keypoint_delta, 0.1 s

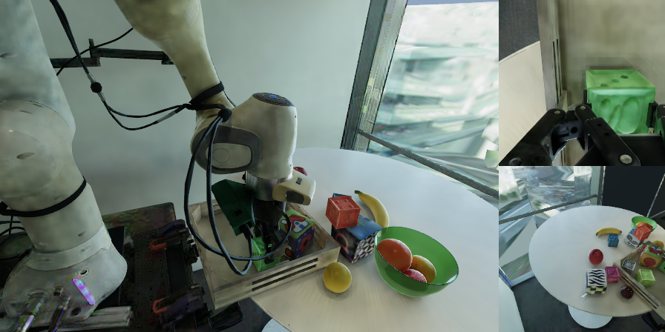R 42 435 398, 0 100 -1, -39 1 92, 49. Camera 480, 1 48 88, 100 -2 0

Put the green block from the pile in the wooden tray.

R498499498484500538515500465
